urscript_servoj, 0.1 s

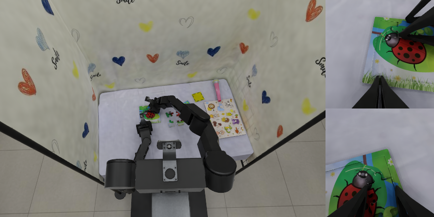R joints -58 -2 72 -33 -42 41 24, 547 114 19, 14 67 -73, 97 -22 -2, 42. L joints 3 -5 -23 99 -1 34 -55, 432 153 17, 72 13 -68, 17 -98 0, 3. Camera -158 18 1271, 49 0 -87, -4 -100 -2
servoj([-1.0082, -0.0407, 1.2610, -0.5674, -0.7353, 0.7133, 0.4191]) # right
rq_move(147) # right
servoj([0.0566, -0.0826, -0.4045, 1.7251, -0.0191, 0.5968, -0.9612]) # left
rq_move(248) # left

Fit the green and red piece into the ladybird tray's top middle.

servoj([-1.0082, -0.0407, 1.2610, -0.5674, -0.7317, 0.7133, 0.4183]) # right
rq_move(154) # right
servoj([0.0579, -0.0836, -0.4023, 1.7177, -0.0116, 0.5933, -0.9749]) # left
rq_move(249) # left
